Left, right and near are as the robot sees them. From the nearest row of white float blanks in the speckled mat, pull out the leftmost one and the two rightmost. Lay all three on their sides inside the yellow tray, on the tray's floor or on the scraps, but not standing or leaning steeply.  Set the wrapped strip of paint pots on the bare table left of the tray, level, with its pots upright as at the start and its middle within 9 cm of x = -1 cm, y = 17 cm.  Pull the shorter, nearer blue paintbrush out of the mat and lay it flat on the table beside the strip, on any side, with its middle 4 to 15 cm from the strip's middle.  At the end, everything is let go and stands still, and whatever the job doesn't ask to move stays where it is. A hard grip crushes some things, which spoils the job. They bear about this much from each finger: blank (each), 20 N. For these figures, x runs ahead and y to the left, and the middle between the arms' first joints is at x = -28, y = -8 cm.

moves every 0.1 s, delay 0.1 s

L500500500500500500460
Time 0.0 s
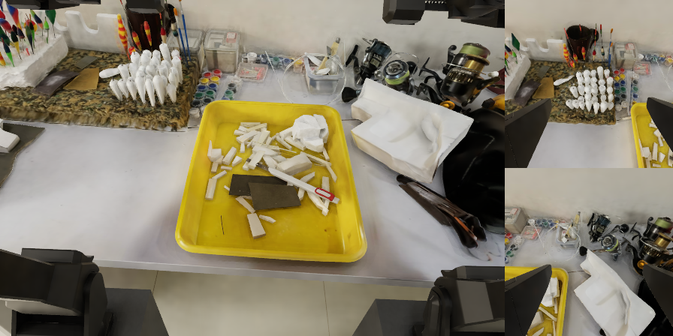C546 R568555375504560580600500494087 L453555382499561579600499502086

L500499500500500500460
L500499500500500500460
L500499500500500500479
hold
hold
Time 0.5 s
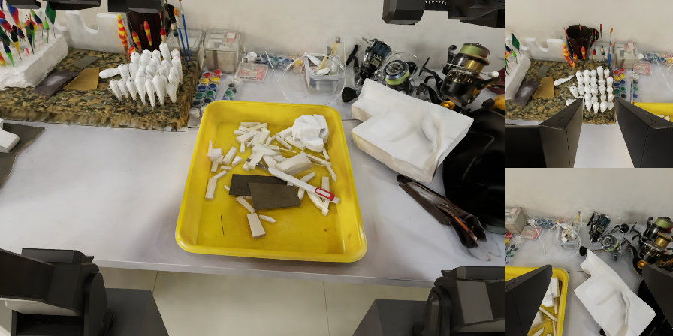C546 R568556375504560580600500494086 L453555382499561579600499502029

hold
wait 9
L499502502499502503500
L499503504497504506500
L497506507495505509500
L496506508494506512500
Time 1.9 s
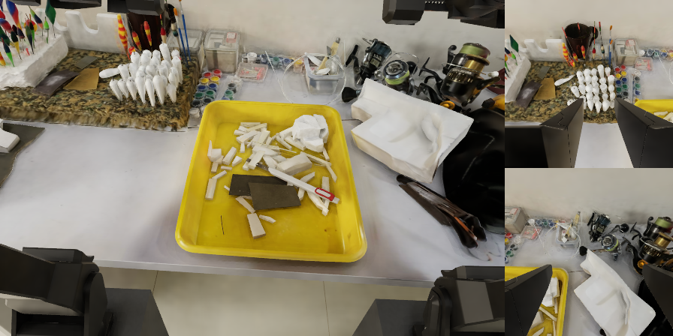C546 R568556375504560580600501494086 L453556383499563578600504498028

L496508510493509514500
L495510511492511516500
L495513512490512517500
L494513513489514518500
L494516514488516519500
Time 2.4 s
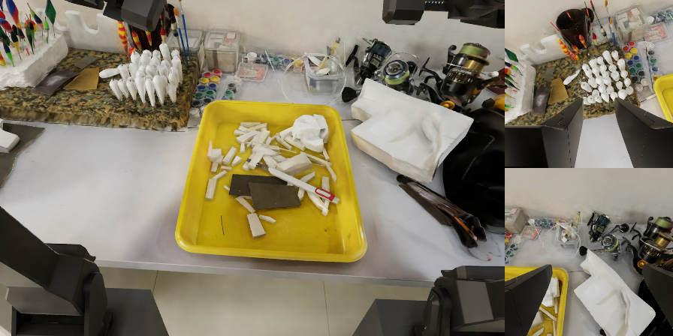C546 R568556375504560580600501494086 L451561389494573568594528478028

L494517514487518520500
L493519513486519520500
L492520513485520519500
L492521513485521518500
L492522512484522517500
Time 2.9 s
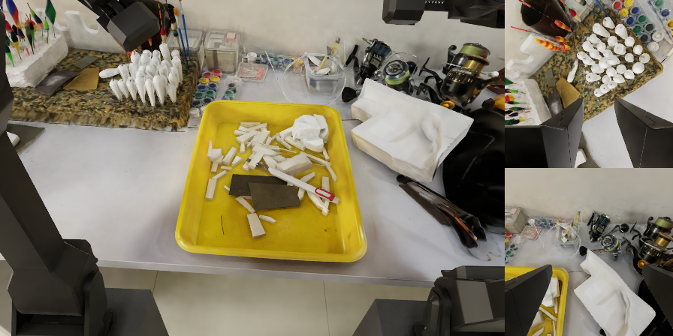C546 R568556375504560580600501494086 L448570396489584552568545442028

L492522511484522516500
L492522510484522515500
L492523508483522514500
L493522507484522512500
L493521506485521511500
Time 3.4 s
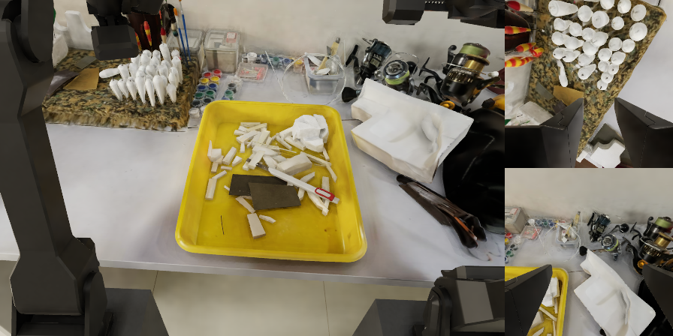C546 R568556375504560580600501494086 L445582402483593533527536411028

L493519505486520509500
L494518504486518507500
L495516503488516506500
L496514502490514505500
L497511502492511504500
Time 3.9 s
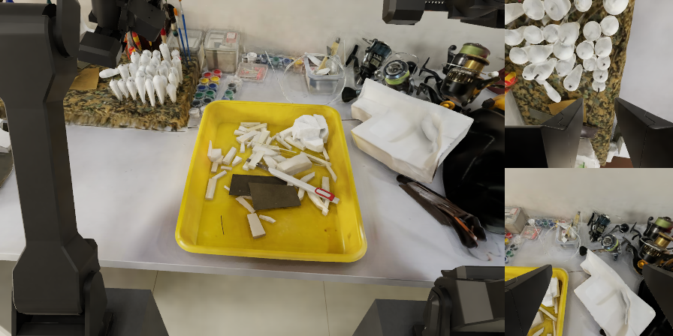C546 R568556375504560580600501494086 L442591404479596517493516402028

L498507501494508502500
L498504501497505501500
hold
hold
hold
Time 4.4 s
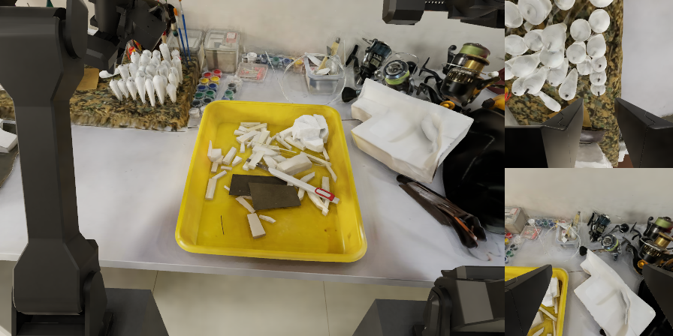C546 R568556375504560580600501494086 L441594404478597512482509402028

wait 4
L499504500
L498509501
L498511501
L497510501
L497511501
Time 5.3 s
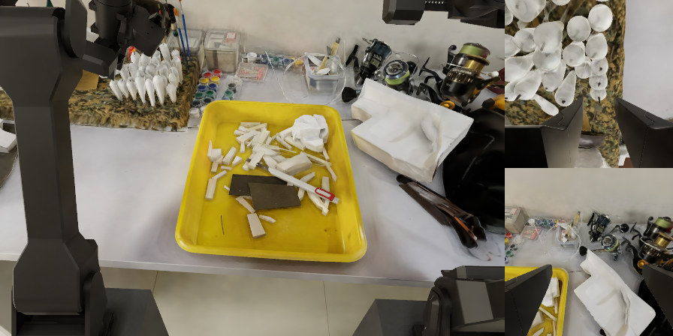C546 R568556375504560580600501494086 L440597404478597512482508402028

L497510502
L496511501
L497511501
L497509501
L497507501
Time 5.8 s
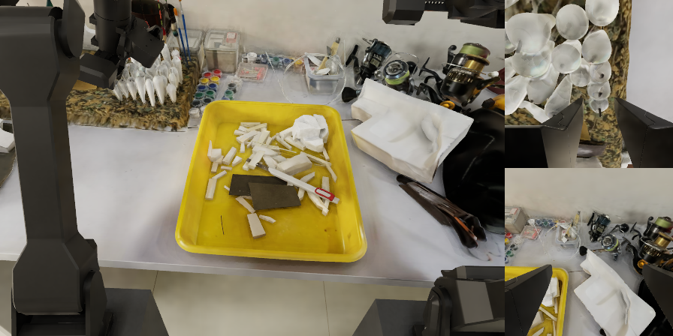C546 R568556375504560580600501494086 L438603405478597512482508402028

L499505501
L499504500
L500502500500500500495
L500500501500500500495
L500500500500500500495
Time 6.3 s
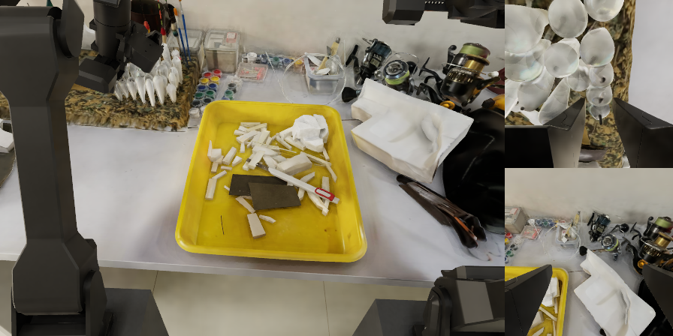C546 R568556375504560580600501494086 L438605405478597512483508402022

L500499500500500500495
L500499500500500500495
L500499501500500500495
L500498500500500500495
L501495500500500500495
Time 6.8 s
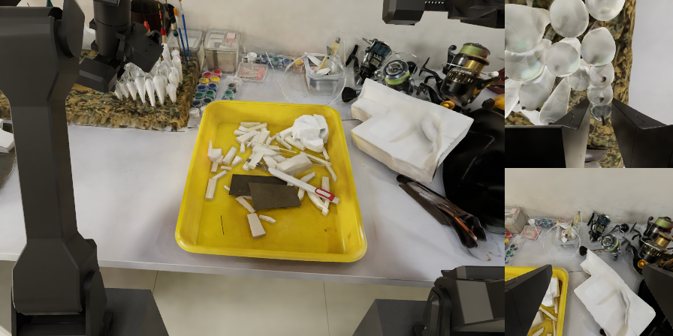C546 R568556375504560580600501494086 L438605405478597512483508402016

L499490499500500501508
L500486499
L500482495
L500477492
L504473484504494497500
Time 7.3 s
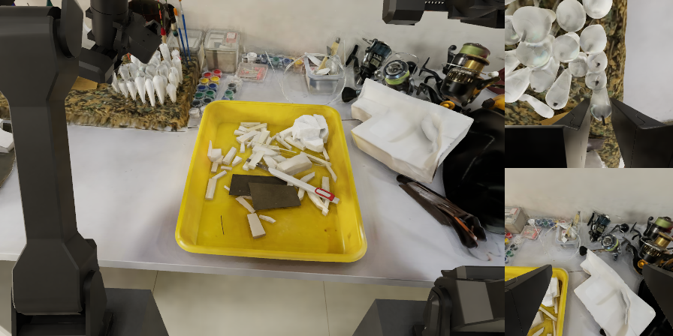C546 R568556375504560580600501494086 L438599404477597512482508402015

L507471478508489495500
L513469468510487493500
L518470462510489493500
L513482476506494496500
L504494492502498499500
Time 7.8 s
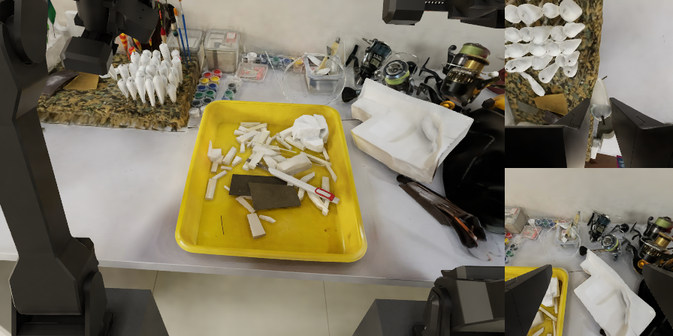C546 R568556375504560580600501494086 L443584391483596521500522402015

hold
hold
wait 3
L502501500500499499500
L506503502502498498500
L512506504504496496500
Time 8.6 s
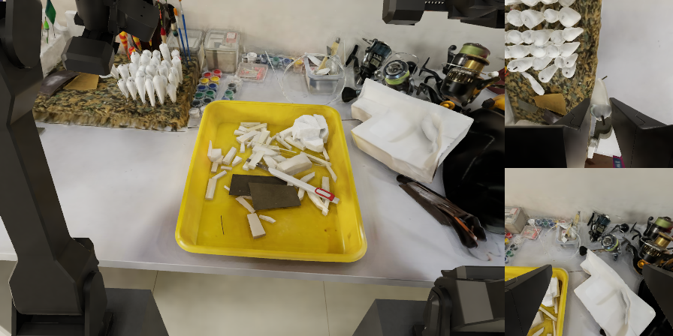C546 R568556375504560580600501494086 L444584390483596522501523403015

L519508506507493494500
L525508507509491492500
L530511507510490489500
L534513506510489487500
L538513505510488485500
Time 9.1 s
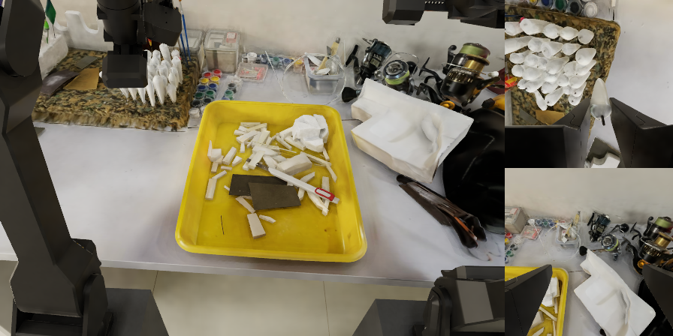C546 R568556375504560580600501494086 L455589392491594533518534408015

L541513503510487483500
L542513500510487481500
L544513496508488480500
L545512493507489478500
L544512489505489478500
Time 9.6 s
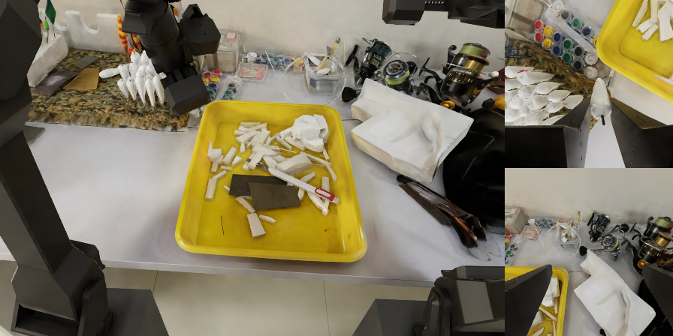C546 R568556375504560580600501494086 L475596392510588547548537421015

L541511487504490478500
L539510484502491478500
L535509482500492479500
L532507481499494480500
L527506481499495482500
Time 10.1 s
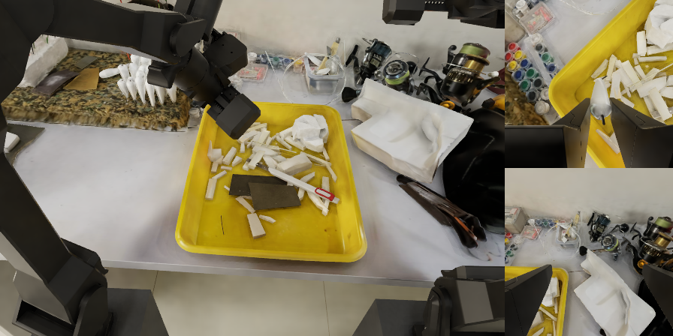C546 R568556375504560580600501494086 L494601384532578554571518432015

L523504483498496484500
L518503485498497487500
L512501489498498491500
L507501494499499495500
L503500498
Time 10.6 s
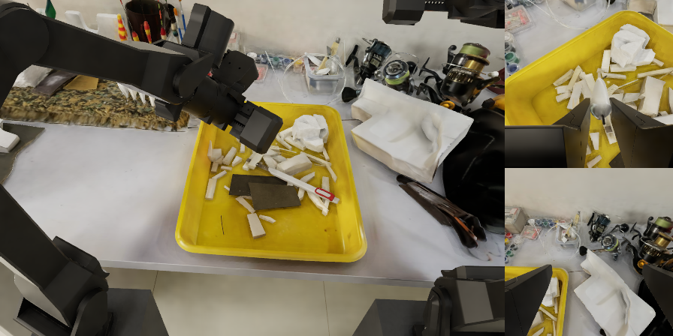C546 R568556375504560580600501494086 L503604376545571554577500436015

hold
hold
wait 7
L501504500
L501509501
L501513501
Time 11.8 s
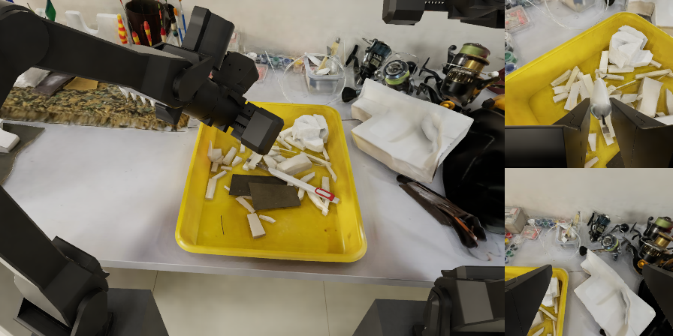C546 R568556375504560580600501494086 L503604376546570555577499437015

L501513501
L501513501
L501513500
L500513500
L500514500
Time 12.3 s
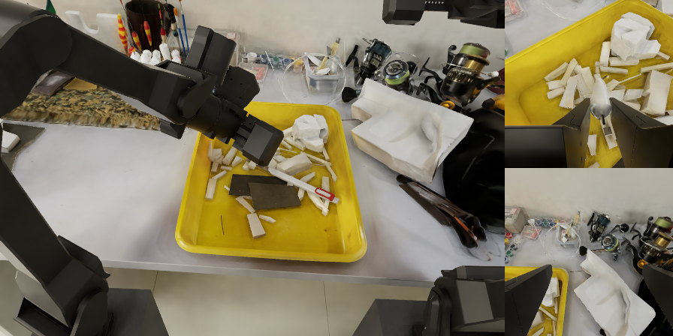C546 R568556375504560580600501494086 L504611376546570554577499437015

L500513500
L500513500
L500510500
L500509500
L499507500
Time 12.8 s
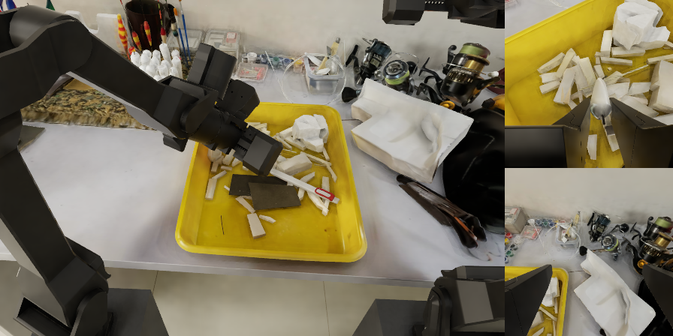C546 R568556375504560580600501494086 L504616376546570554577499437015

L500506500
L500503500500500500514
L501500500500500500513
L500500500500500500506
hold
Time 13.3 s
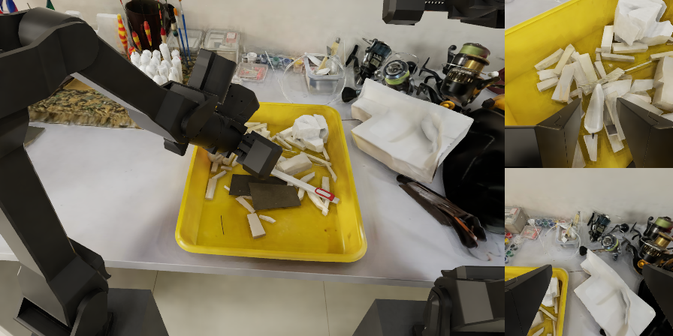C546 R568556375504560580600501494086 L504618376546570554577499437029

L499494500
L499489499
L497477500501503506500
L494469500502505512500
L487466502502506515500
